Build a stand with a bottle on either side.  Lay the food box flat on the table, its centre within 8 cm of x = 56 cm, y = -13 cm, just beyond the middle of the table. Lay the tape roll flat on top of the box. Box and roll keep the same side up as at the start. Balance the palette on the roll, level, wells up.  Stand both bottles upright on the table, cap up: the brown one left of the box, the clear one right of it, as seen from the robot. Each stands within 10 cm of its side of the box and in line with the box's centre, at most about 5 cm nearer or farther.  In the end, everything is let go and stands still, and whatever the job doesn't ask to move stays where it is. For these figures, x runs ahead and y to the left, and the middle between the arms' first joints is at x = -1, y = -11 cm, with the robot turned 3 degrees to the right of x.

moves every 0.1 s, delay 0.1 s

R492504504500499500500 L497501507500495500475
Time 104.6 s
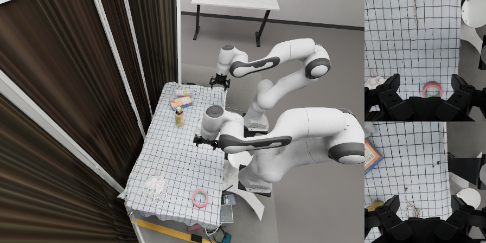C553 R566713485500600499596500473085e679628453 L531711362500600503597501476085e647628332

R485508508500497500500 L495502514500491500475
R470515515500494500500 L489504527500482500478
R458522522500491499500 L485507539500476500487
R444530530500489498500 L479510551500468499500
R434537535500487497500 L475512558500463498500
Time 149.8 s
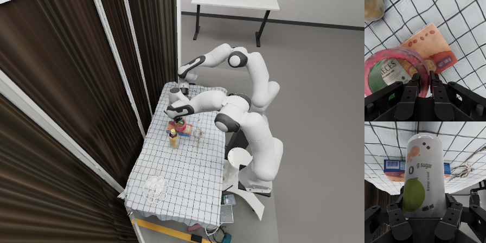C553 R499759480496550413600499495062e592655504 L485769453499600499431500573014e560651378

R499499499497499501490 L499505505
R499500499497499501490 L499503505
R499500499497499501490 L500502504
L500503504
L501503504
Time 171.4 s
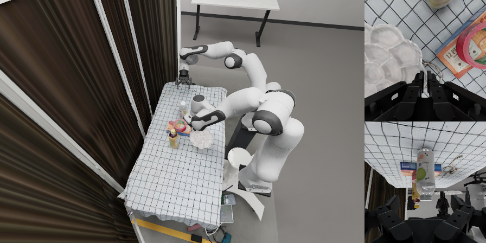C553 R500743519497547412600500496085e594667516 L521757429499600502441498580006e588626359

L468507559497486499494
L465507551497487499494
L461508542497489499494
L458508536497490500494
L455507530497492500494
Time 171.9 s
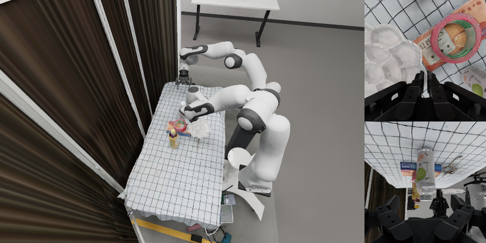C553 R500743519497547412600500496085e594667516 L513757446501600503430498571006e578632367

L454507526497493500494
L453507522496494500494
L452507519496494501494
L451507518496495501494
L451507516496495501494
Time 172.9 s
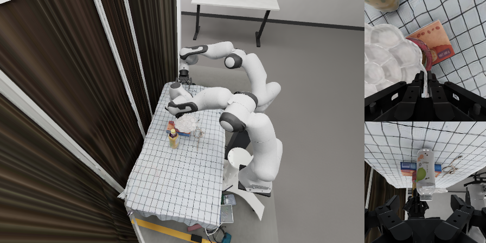C553 R500743519497547412600500496085e594667516 L487757454501600503423499564006e563645375

L461516513496498501494
L471520511496499501494
L479524509496500501494
L485520507496500501494
L488514505496500502494
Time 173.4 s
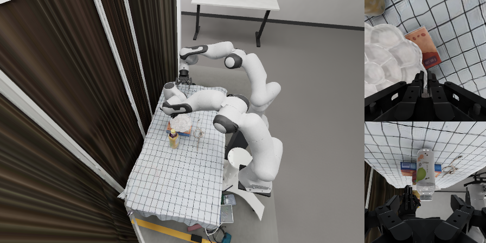C553 R500743519497547412600500496085e594667516 L478761457502600503421500562006e558653378

L488508504497500502494
L489505503497500502494
L489504502497500502494
L490505502497500502494
L490505501496500502494
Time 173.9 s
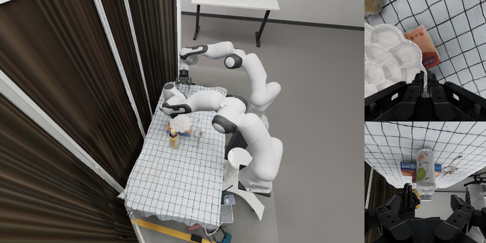C553 R500743519497547412600500496085e594667516 L478762457502600503421500562006e557655379

L490506501496500502494
L490506501496500502494
L491506501496500502494
L491506501497500502494
L491506502497500502494
L491506501497500502494
L491506501497500502494
L490509502497500502494
L490512503497500502494
L490516503497500502494
L489518504497500502494
L488518505497500502494
L487517505497500503494
L487513505497500503494
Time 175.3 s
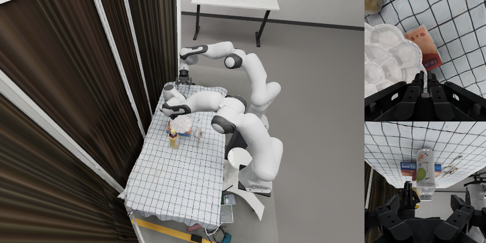C553 R500743519497547412600500496085e594667516 L478765457503600502421501562006e556656380

L488510505498500503494
L488508505498500503494
L488507505498500503494
L488507505498500503524
L488507505498500503524
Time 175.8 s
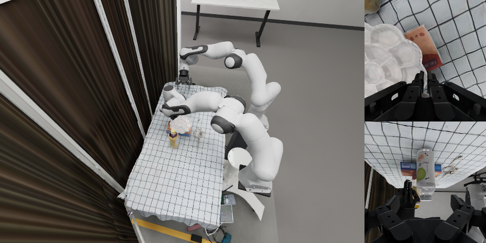C553 R500743519497547412600500496085e594667516 L478766457503600502421501562006e556657380

L488507504498500503523
L489508504498500503514
L490507504498500503506
L491506504498500503500
L491504504498500503500
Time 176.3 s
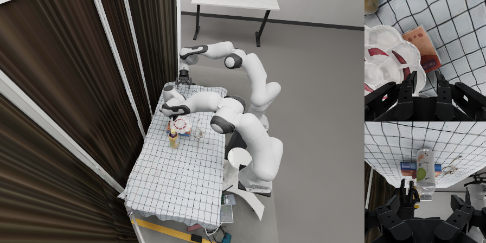C553 R500743519497547412600500496085e594667516 L477767457503600501422501562030e556658381

L491503503498500503500
L491503503
L491503503
L492504503
L492504502
L492497502
L492490502
L492484502
L494479501
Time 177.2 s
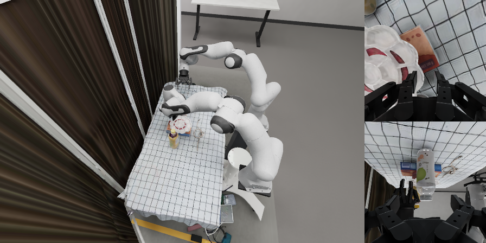C553 R500743519497547412600500496085e594667516 L476766459501600502422500562030e556657381

L496468499
L498459498
L510444493
L521433489
L537426483
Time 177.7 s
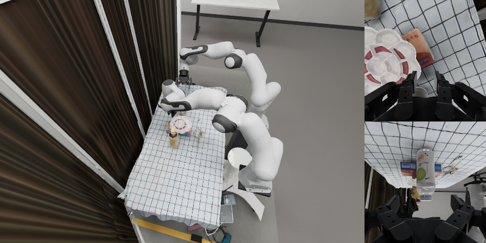C553 R500743519497547412600500496085e594667516 L476752459499600501422499563030e560651378

L550424477
L560426472499498498540
L564429469499498498540
L560439469499498499540
L555447471498498499540
